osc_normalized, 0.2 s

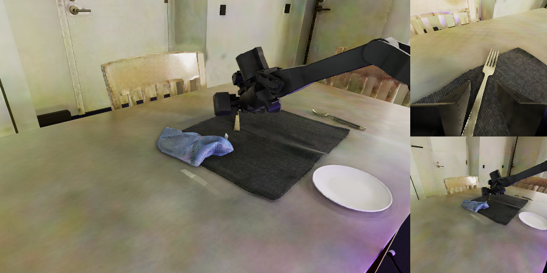R 692 -51 31, 74 -38 -55, -46 -89 0, 36. Camera 194 512 331, 66 -58 -47, -64 -77 3

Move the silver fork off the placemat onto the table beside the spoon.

[0.006, 0.000, -0.019, -0.005, -0.013, 0.006, 0.15]
